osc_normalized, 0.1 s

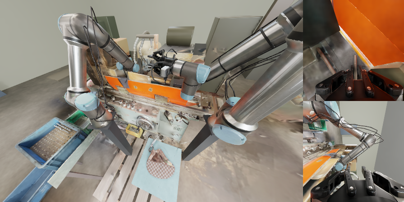R 200 55 688, 58 81 0, 1 0 100, 45. L 504 291 268, -26 -11 -96, -57 82 6, 22. Camera -337 0 881, 70 8 -71, 7 -100 -4

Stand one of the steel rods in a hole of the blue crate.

[0.000, 0.000, 0.000, 0.000, 0.000, 0.000, -0.01, 0.000, 0.000, 0.000, 0.000, 0.000, 0.000, 0.55]
